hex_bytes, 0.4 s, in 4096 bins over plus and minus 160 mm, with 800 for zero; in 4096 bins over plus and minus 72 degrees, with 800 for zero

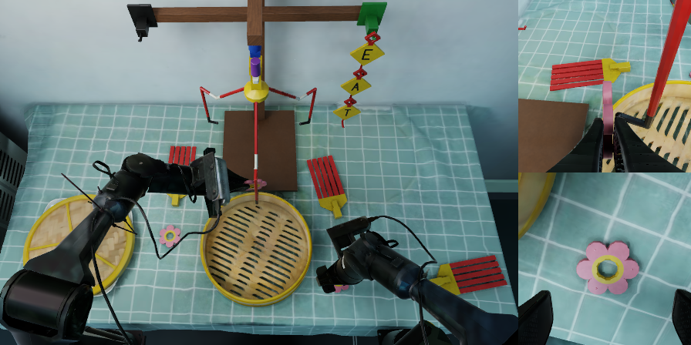R 175 879 148, 1 100 0, 95 -1 31, 77. L -45 744 313, 83 54 16, 13 8 -99, 6. Camera 949, -1 91 41, 100 1 0

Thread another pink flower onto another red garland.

80080080080080080037B80380E863800800800FFF
